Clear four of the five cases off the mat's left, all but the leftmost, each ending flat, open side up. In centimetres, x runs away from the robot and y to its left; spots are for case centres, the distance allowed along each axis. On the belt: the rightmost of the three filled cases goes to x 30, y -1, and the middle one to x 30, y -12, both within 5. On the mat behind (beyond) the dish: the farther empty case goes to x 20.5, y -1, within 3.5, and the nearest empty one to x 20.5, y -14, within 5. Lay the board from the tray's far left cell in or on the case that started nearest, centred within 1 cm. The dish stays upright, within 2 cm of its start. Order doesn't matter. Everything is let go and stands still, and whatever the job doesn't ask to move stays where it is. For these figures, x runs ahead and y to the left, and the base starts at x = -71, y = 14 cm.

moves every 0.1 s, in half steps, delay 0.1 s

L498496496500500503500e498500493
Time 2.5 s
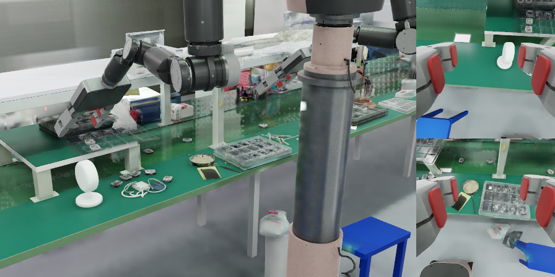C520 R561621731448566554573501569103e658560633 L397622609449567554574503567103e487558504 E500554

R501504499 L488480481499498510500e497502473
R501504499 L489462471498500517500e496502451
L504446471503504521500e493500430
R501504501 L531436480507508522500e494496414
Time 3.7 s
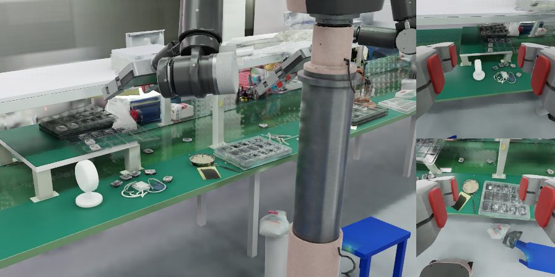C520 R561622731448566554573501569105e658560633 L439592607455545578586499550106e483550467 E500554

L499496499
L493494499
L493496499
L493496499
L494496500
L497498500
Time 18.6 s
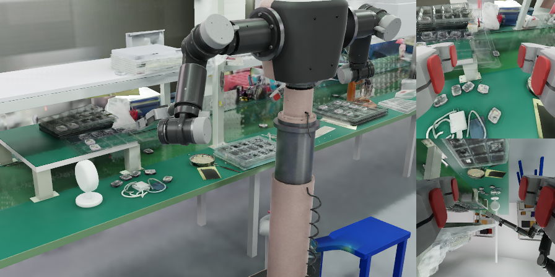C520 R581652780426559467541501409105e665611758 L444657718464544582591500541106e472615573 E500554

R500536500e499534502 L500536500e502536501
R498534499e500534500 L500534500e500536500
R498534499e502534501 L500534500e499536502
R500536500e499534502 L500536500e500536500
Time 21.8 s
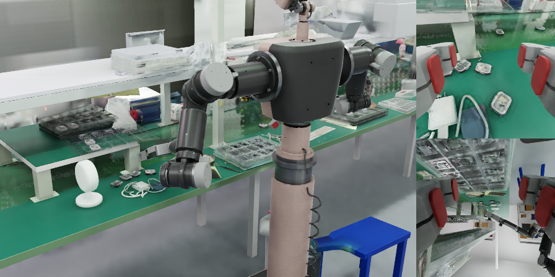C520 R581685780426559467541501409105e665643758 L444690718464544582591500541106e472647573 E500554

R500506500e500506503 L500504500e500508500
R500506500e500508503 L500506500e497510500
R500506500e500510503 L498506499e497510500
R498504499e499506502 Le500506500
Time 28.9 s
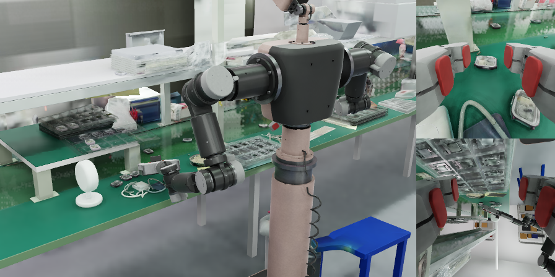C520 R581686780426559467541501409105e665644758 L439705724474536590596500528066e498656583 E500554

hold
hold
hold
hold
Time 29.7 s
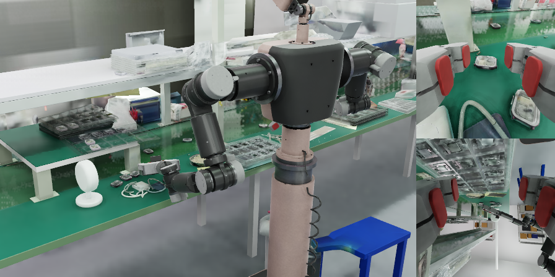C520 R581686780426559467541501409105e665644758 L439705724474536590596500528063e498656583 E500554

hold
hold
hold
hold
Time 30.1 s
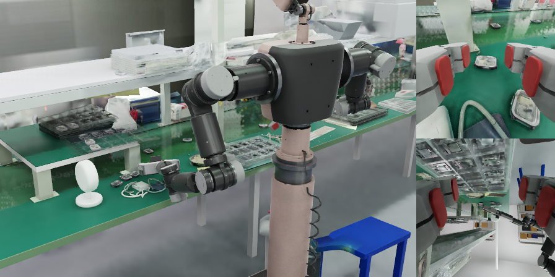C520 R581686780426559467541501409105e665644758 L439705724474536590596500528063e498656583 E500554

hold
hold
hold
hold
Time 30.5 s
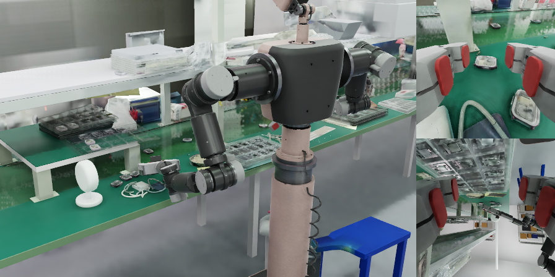C520 R581686780426559467541501409105e665644758 L439705724474536590596500528064e498656583 E500554

hold
L498508503500504500496
L497516505500506500493
L495520504
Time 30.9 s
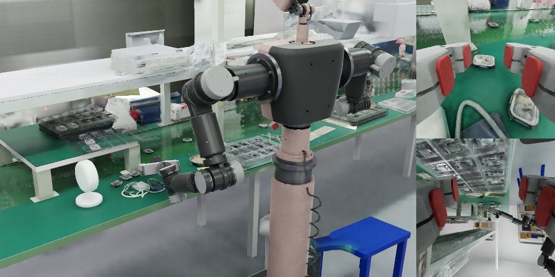C520 R581686780426559467541501409105e665644758 L439706725477536590597500525059e498656584 E500554

L496520502500502500500
L497516508500502500505e497504515
L496514509
L500508514
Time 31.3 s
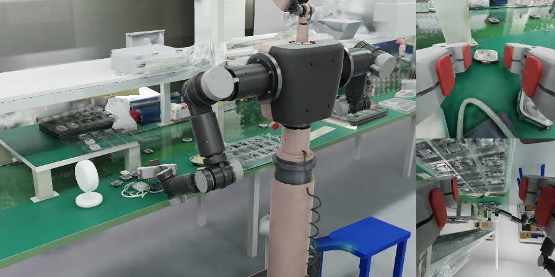C520 R581686780426559467541501409105e665644758 L439710726478536590597500524060e498657588 E500554

L499502519
L497500518
L500500514500500500505
L495500507500500500486
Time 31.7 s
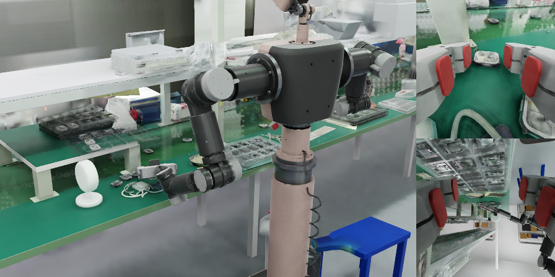C520 R581686780426559467541501409105e665644758 L438710729478536591597500524061e497658590 E500554

L492502501500500500483
L494500498500500500509
L498500499
hold
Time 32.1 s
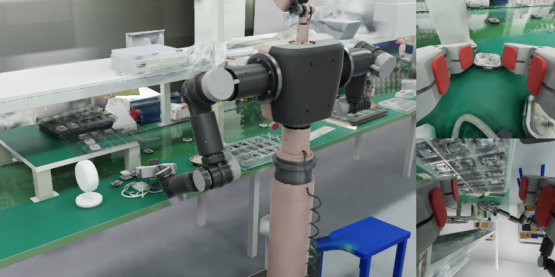C520 R581686780426559467541501409105e665644758 L437711729478536590597500524046e496658591 E500554

L500500500500500500507
hold
hold
hold
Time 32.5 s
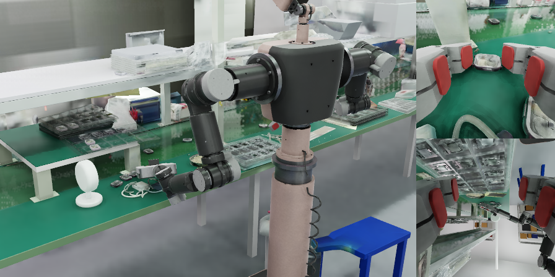C520 R581686780426559467541501409105e665644758 L437711730478536590597500524043e496657589 E500554

hold
L502476487
L507452473
L508472481
L505496496
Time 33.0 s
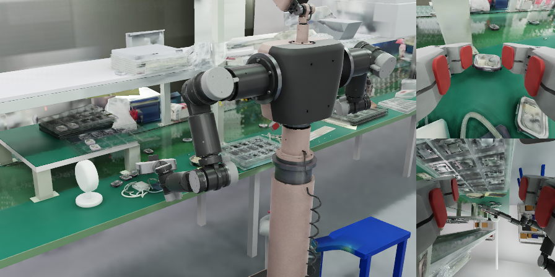C520 R581686780426559467541501409105e665644758 L438704726478536591597499524043e493656584 E500554

L500502500
hold
hold
hold
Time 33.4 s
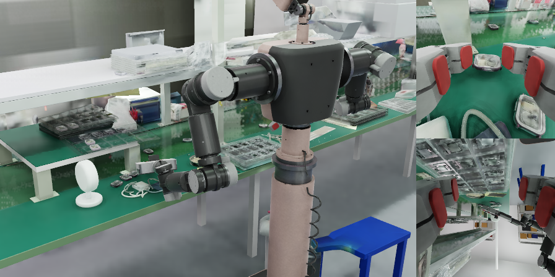C520 R581686780426559467541501409105e665644758 L438704726478536591597500524043e491656584 E500554

hold
L510498517
L522496535498502499500
L534494556498506499500
L542492569497506500500
L552490586497508500500
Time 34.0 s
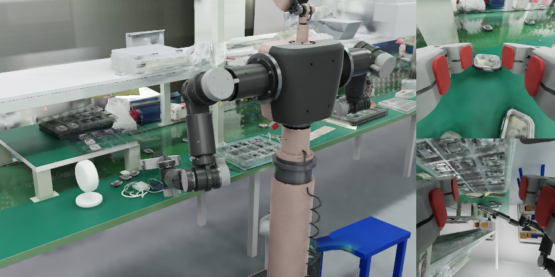C520 R581686780426559467541501409105e665644758 L443704737479538590597498524043e481655588 E500554

L563490597496512502500e393478578
L560494595496510502500
L562496596497508498500
L546510580
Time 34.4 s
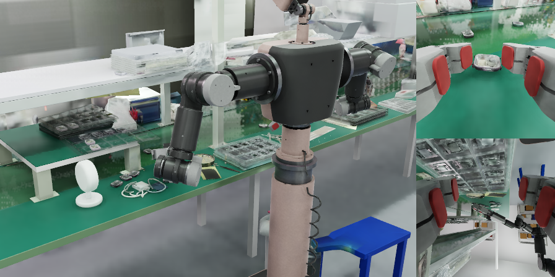C520 R581686780426559467541501409105e665644758 L456703757485541590599499517043e466653603 E500554

L529520563499504502500
L514528535
L500530517
L497524505
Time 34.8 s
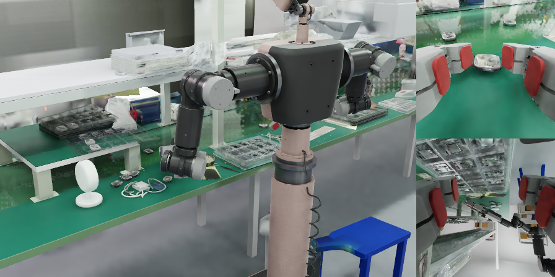C520 R581686780426559468541501409105e665644757 L460708766487541590599500514043e470654613 E500554

L497514500
L500508500500500500532
L498504499501500498532
L497500500501498498508
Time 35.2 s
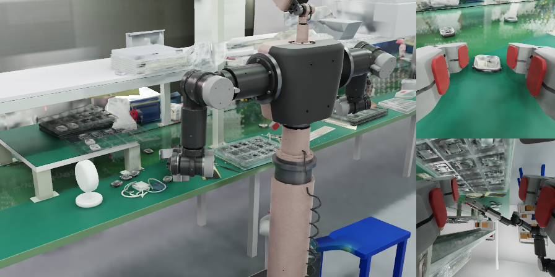C520 R581686780426559468541501409105e665644757 L460710766487541591599500514074e476656614 E500554

Le490498500
Le486496500
L501500498499502502505
L500502500
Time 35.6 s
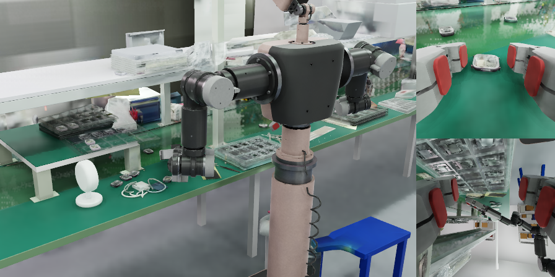C520 R581686780426559468541501409105e665644757 L460710766487541590599499514071e476656614 E500554

Le504502501
hold
hold
hold
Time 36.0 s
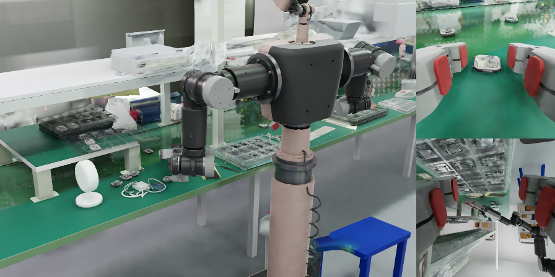C520 R581686780426559468541501409105e665644757 L460710766487541590599500515071e476656614 E500554

hold
hold
hold
hold
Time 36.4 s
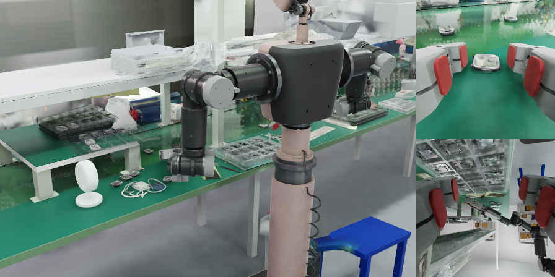C520 R581686780426559468541501409105e665644757 L460710766487541590599499515071e476656614 E500554

hold
hold
hold
hold
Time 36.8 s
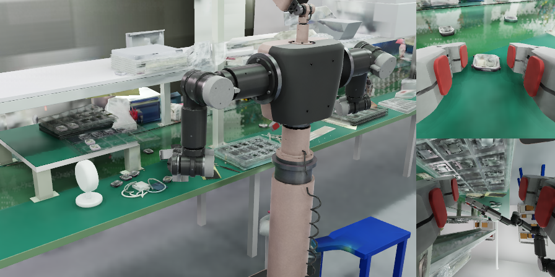C520 R581686780426559468541501409105e665644757 L460710766487541590599499514072e476656614 E500554

hold
hold
hold
hold
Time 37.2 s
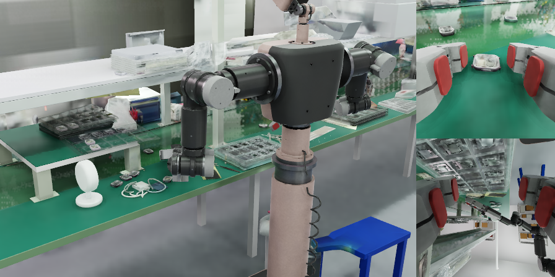C520 R581686780426559468541501409105e665644757 L460710766487541590599499514072e476656614 E500554

hold
hold
hold
hold
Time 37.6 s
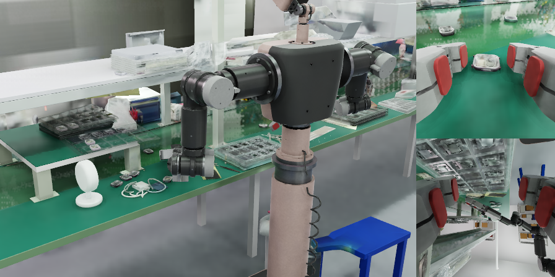C520 R581686780426559468541501409105e665644757 L460710766487541590599499514072e476656614 E500554

hold
hold
hold
hold
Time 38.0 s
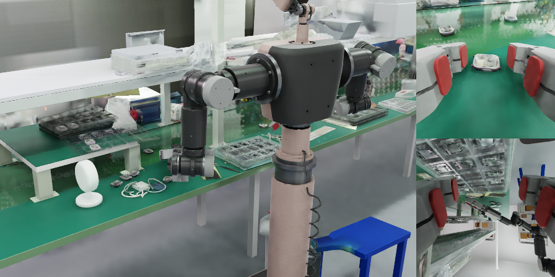C520 R581686780426559468541501409105e665644757 L460710766487541590599499514073e476656614 E500554

hold
hold
hold
hold
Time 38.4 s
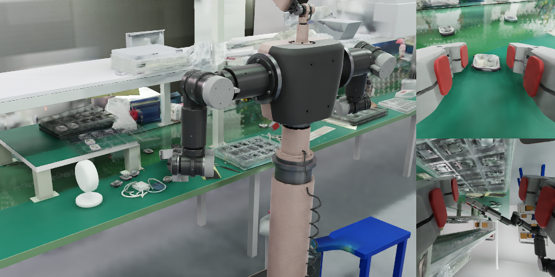C520 R581686780426559468541501409105e665644757 L460710766487541590599499514073e476656614 E500554

hold
hold
hold
hold
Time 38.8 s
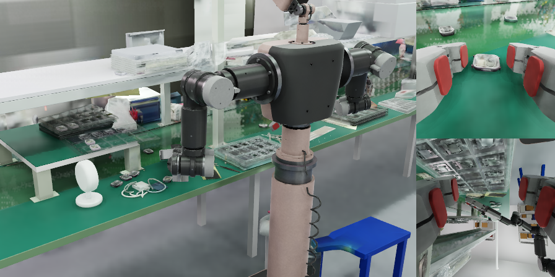C520 R581686780426559468541501409105e665644757 L460710766487541590599499514073e476656614 E500554

hold
hold
hold
hold
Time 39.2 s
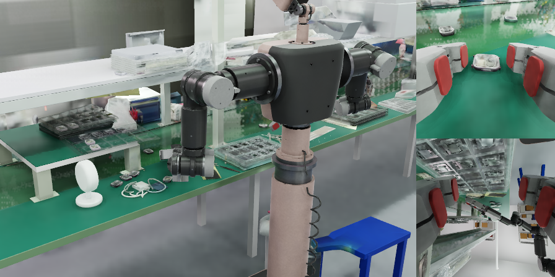C520 R581686780426559468541501409105e665644757 L460710766487541590599499514073e476656614 E500554

hold
hold
hold
hold
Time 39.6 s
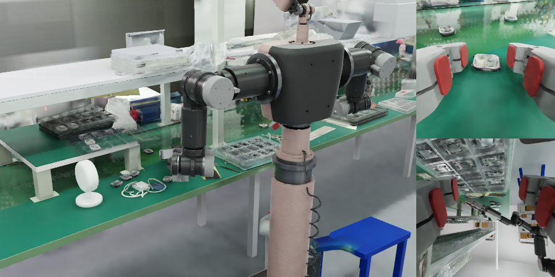C520 R581686780426559468541501409105e665644757 L460710766487541590599499514073e476656614 E500554

hold
hold
hold
hold
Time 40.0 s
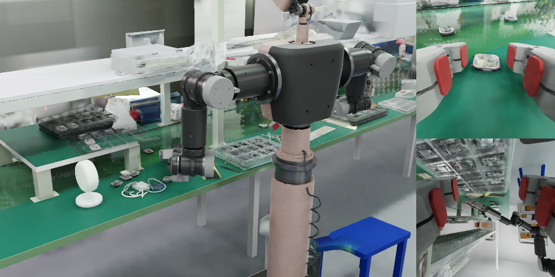C520 R581686780426559468541501409105e665644757 L460710766487541590599499514073e476656614 E500554

hold
hold
hold
hold
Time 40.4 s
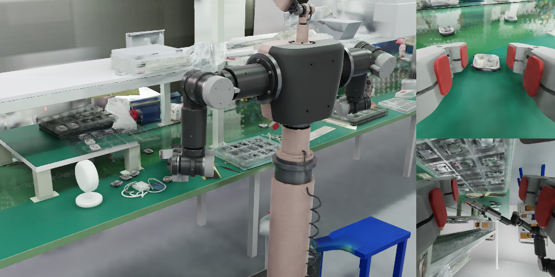C520 R581686780426559468541501409105e665644757 L460710766487541590599499514073e476656614 E500554

hold
hold
hold
hold
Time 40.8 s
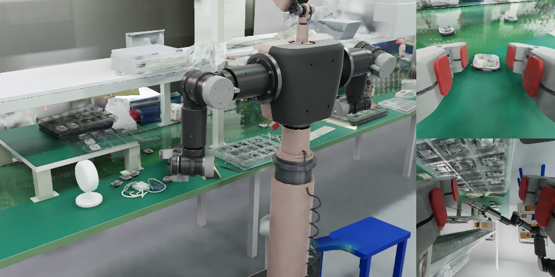C520 R581686780426559468541501409105e665644757 L460710766487541590599499514073e476656614 E500554

hold
hold
hold
hold
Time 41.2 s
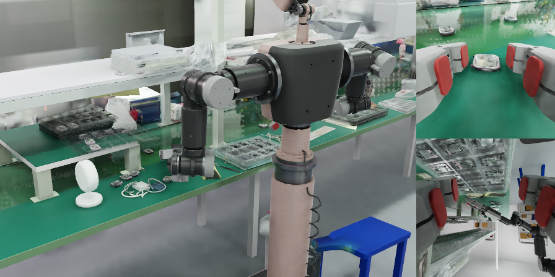C520 R581686780426559468541501409105e665644757 L460710766487541590599499514073e476656614 E500554

hold
hold
hold
hold
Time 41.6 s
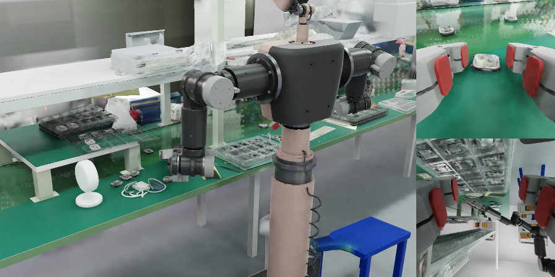C520 R581686780426559468541501409105e665644757 L460710766487541590599499514073e476656614 E500554

hold
hold
hold
hold
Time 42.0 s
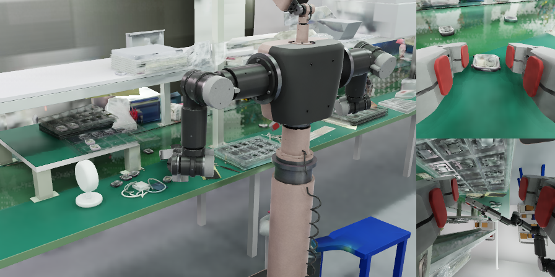C520 R581686780426559468541501409105e665644757 L460710766487541590599499514073e476656614 E500554

hold
hold
hold
hold
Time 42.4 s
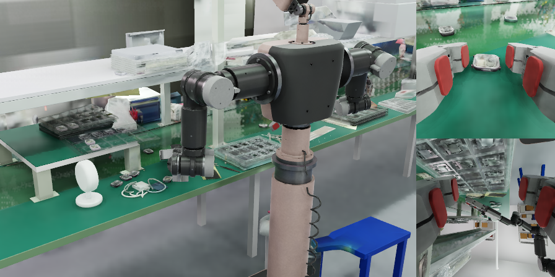C520 R581686780426559468541501409105e665644757 L460710766487541590599499514072e476656614 E500554

hold
hold
hold
hold
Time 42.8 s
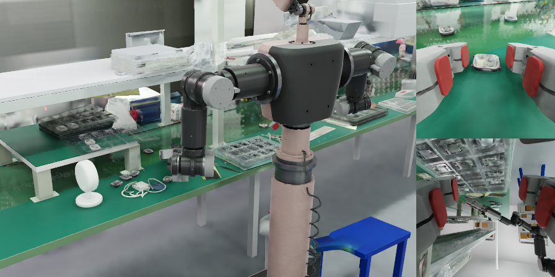C520 R581686780426559468541501409105e665644757 L460710766487541590599499514072e476656614 E500554

hold
hold
hold
hold
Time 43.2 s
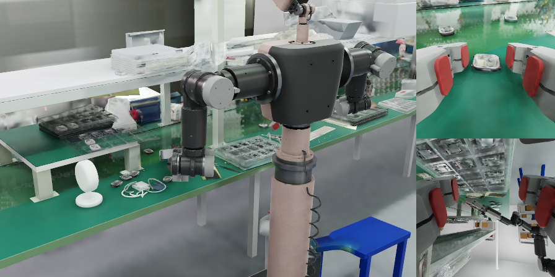C520 R581686780426559468541501409105e665644757 L460710766487541590599499514070e476656614 E500554

hold
hold
hold
hold
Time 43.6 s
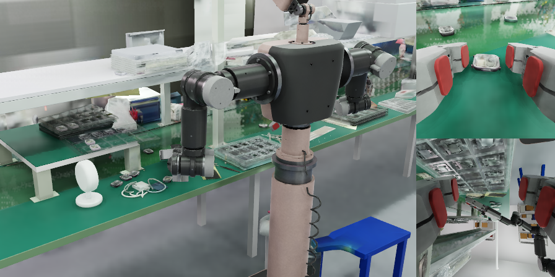C520 R581686780426559468541501409105e665644757 L460710766487541590599499514071e476656614 E500554

hold
hold
hold
hold
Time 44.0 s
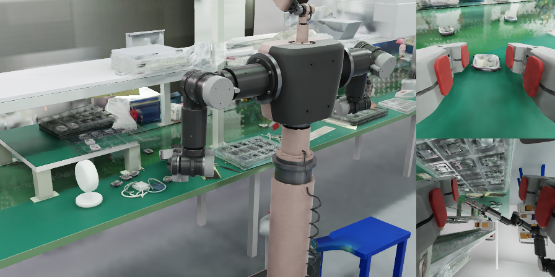C520 R581686780426559468541501409105e665644757 L460710766487541590599499514072e476656614 E500554

hold
hold
hold
hold
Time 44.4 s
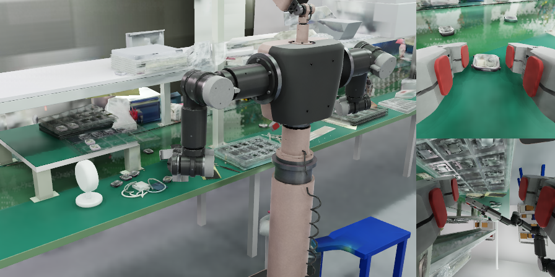C520 R581686780426559468541501409105e665644757 L460710766487541590599499514071e476656614 E500554

hold
hold
hold
hold
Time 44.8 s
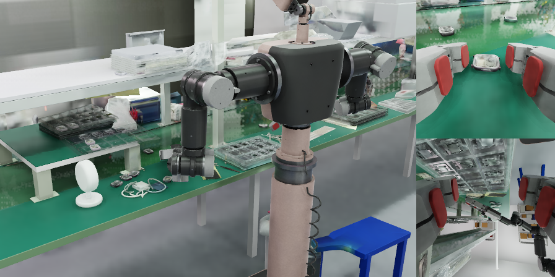C520 R581686780426559468541501409105e665644757 L460710766487541590599499514071e476656614 E500554

hold
hold
hold
hold
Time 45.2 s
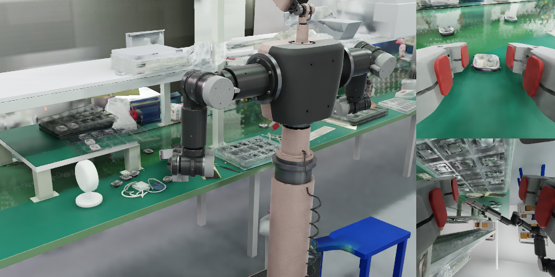C520 R581686780426559468541501409105e665644757 L460710766487541590599499514069e476656614 E500554

hold
hold
hold
hold
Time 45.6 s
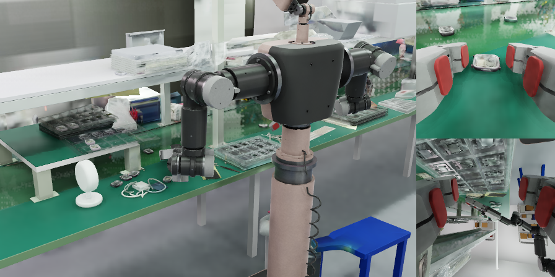C520 R581686780426559468541501409105e665644757 L460710766487541590599499514069e476656614 E500554

hold
hold
hold
hold
